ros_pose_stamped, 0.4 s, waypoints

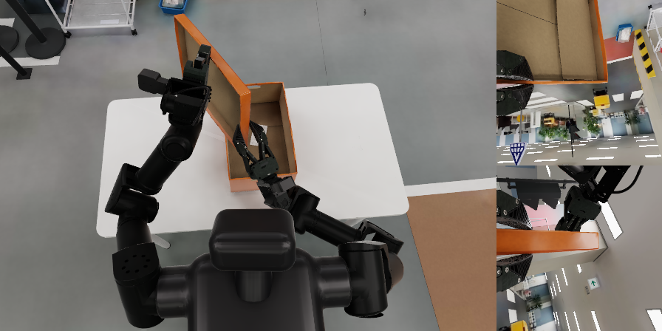R 445 2 383, 81 36 46, 47 -87 -15, 33. L 630 94 487, 93 -18 -33, 29 -21 93, 3. Camera -6 9 1218, 36 -2 -93, -5 -100 0
right_pose: {position: {x: 0.4446, y: 0.0017, z: 0.3825}, orientation: {x: -0.516, y: -0.064, z: -0.817, w: 0.248}}
right_gripper: {position: 0.0335}
left_pose: {position: {x: 0.6305, y: 0.0941, z: 0.4869}, orientation: {x: 0.664, y: 0.471, z: 0.403, w: 0.418}}
left_gripper: {position: 0.0034}

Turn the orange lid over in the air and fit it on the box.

right_pose: {position: {x: 0.4382, y: -0.0060, z: 0.3865}, orientation: {x: -0.511, y: -0.191, z: -0.820, w: 0.172}}
right_gripper: {position: 0.0000}
left_pose: {position: {x: 0.6168, y: 0.1198, z: 0.4769}, orientation: {x: 0.578, y: 0.509, z: 0.365, w: 0.524}}
left_gripper: {position: 0.0000}
